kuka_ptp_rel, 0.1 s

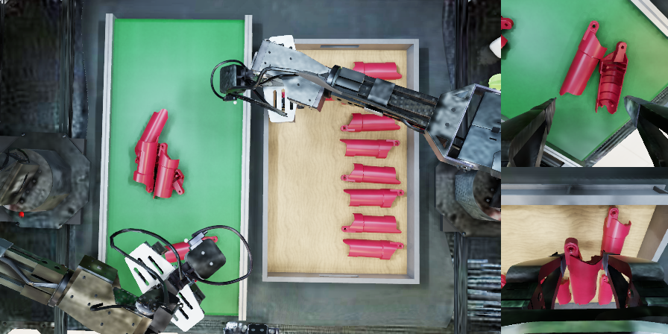R joints -23 30 -16 -6 88 -22, 187 -64 87, 2 -25 -97, 100 1 2, 40. L joints -28 2 13 7 74 -72, -153 147 150, 11 -6 -99, -76 -65 -5, 64. Camera 10 -1 885, 3 3 -100, 2 -100 -3

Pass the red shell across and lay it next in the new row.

R: PTP_REL {A1 0.06, A2 0.63, A3 0.22, A4 0.07, A5 -0.71, A6 0.02}
R: GRIP(0.0)
L: PTP_REL {A1 -1.02, A2 0.08, A3 0.01, A4 -0.03, A5 -0.26, A6 -0.12}
L: GRIP(64.2)
